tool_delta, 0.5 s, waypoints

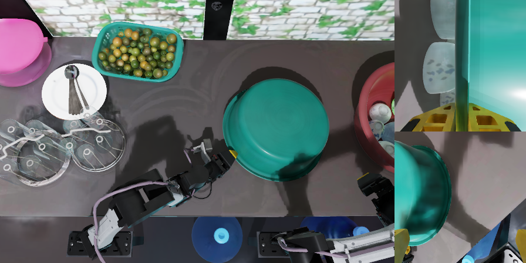R 474 840 104, 1 85 53, 59 43 -69, 93. L 124 1024 262, 79 16 59, 14 -99 9, 7. Camera 1084, 0 95 32, 100 0 0

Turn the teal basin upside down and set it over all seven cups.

R500500500500500500501 L497471503520500502496
